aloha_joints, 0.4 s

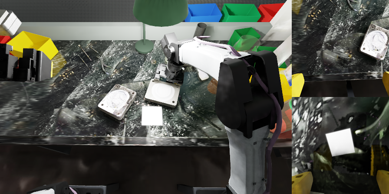R joints 19 133 105 -48 1 32, 474 -86 19, 23 6 -97, -21 -97 -11, 74. L joints 12 78 98 -83 6 12, 280 291 317, 48 0 -88, -3 -100 -2, 94. Camera 70 8 559, 50 1 -87, 1 -100 -1
[0.207, 1.353, 1.714, -1.441, 0.101, 0.213, 1.00, 0.339, 2.328, 1.832, -0.831, 0.013, 0.558, 0.79]

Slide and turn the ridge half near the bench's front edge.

[0.207, 1.353, 1.714, -1.441, 0.101, 0.213, 1.00, 0.421, 2.253, 1.709, -0.814, 0.002, 0.278, 0.81]
